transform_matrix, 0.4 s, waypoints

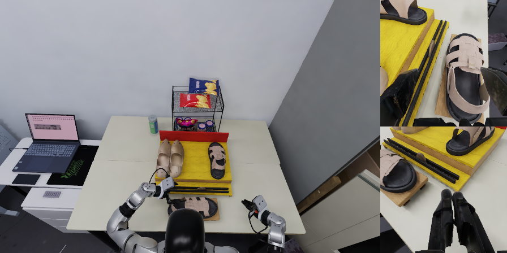R 258 -276 137, 66 59 -47, 66 -75 -2, 0. L 278 54 160, 22 -82 -52, -95 -29 6, 83. Camera -109 3 1065, 67 1 -74, 5 -100 3
right matrix: 0.362 0.657 0.661 0.258 0.295 -0.754 0.587 -0.276 0.884 -0.017 -0.467 0.137; gripper: 0.000
left matrix: 0.203 -0.954 0.221 0.278 -0.485 -0.293 -0.824 0.054 0.851 0.060 -0.522 0.160; gripper: 0.083

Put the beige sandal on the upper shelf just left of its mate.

right matrix: 0.361 0.657 0.662 0.258 0.295 -0.754 0.587 -0.276 0.885 -0.017 -0.466 0.137
left matrix: 0.154 -0.941 0.300 0.220 -0.313 -0.334 -0.889 0.075 0.937 0.043 -0.346 0.169
